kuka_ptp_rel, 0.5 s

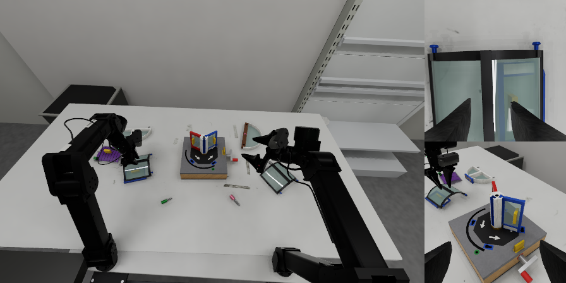R joints 2 76 74 -40 -51 -31, 326 -177 253, 50 77 -39, 84 -55 -1, 87. L joints 6 114 99 -76 15 83, 376 305 63, -2 -27 -96, -96 -27 9, 37. Camera -59 -33 739, 64 -1 -77, 2 -100 3

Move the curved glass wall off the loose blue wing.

R: GRIP(87.8)
L: PTP_REL {A1 -0.11, A2 -0.18, A3 -1.20, A4 1.15, A5 0.08, A6 -0.26}
L: GRIP(0.0)
